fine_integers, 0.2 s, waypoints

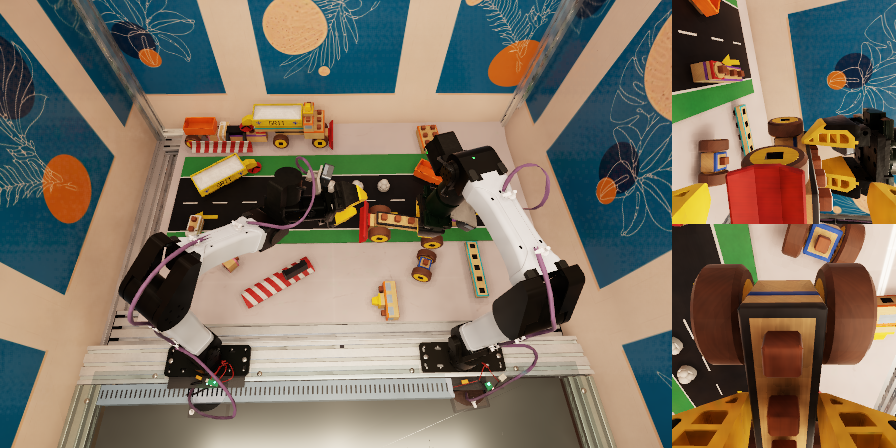R 259 -203 207, 9 20 -98, -99 7 -8, 31. L 306 -54 219, 22 -96 -20, -14 -23 96, 77. Camera -166 -1 943, 50 -1 -87, -1 -100 0
25887,-20303,20698,-20107,21397,1263,3104,30631,-5429,21853,17811,276,3003,7696

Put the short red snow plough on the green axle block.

26831,-19382,21177,-19714,20932,1297,0,30229,-4307,21655,17870,209,2825,7814
